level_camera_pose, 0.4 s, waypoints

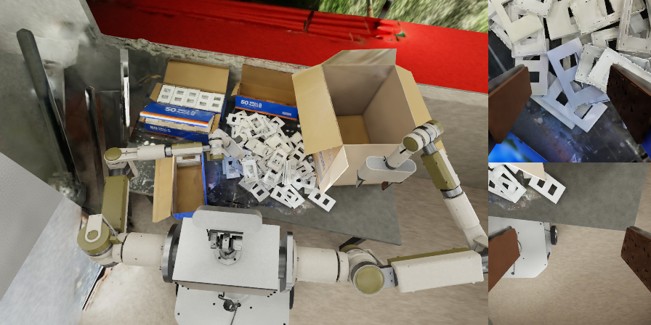R 468 991 420, 1 100 1, 100 -1 -9, 84. L -18 1226 699, 27 90 34, 68 7 -73, 63. Camera 1386, 1 89 46, 100 -1 0
R617748355501600501600499491084 L496807425527590534568507427063

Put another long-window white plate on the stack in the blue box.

L527807424523582552585509448078
